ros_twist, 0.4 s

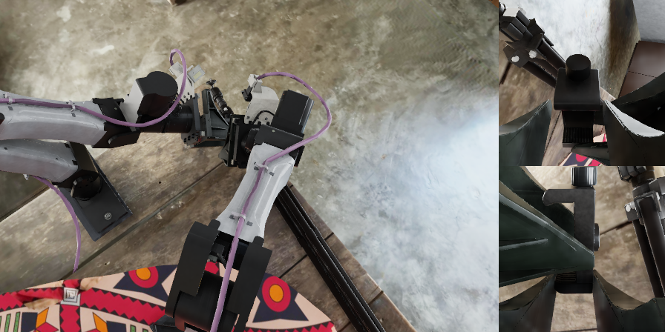R 281 67 112, -12 68 -72, 77 -39 -50, 32. L 298 100 109, 78 -37 -50, 34 -42 84, 49. Camera 133 -187 893, 20 25 -95, 79 -62 0

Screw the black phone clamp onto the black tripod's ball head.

right_twist: {linear: {x: 0.000, y: 0.000, z: 0.000}, angular: {x: 0.00, y: 0.00, z: 0.00}}
right_gripper: {position: 0.000}
left_twist: {linear: {x: 0.001, y: -0.001, z: 0.005}, angular: {x: 0.00, y: 0.00, z: 0.00}}
left_gripper: {position: 0.009}
